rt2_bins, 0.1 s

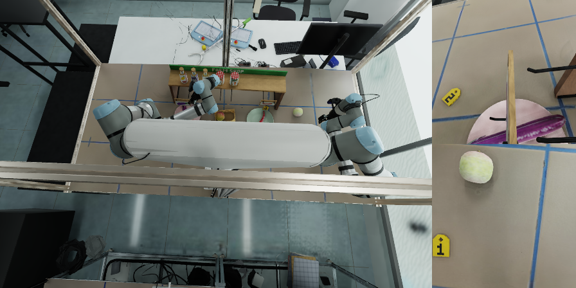R 354 -744 226, -5 3 -100, 10 -99 -4, 88. L 490 265 215, -14 65 -75, 98 -2 -21, 7. Camera -233 23 1540, 29 2 -96, 4 -100 -1

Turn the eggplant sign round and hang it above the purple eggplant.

0 128 128 128 128 128 128 0 130 128 128 128 128 128 255
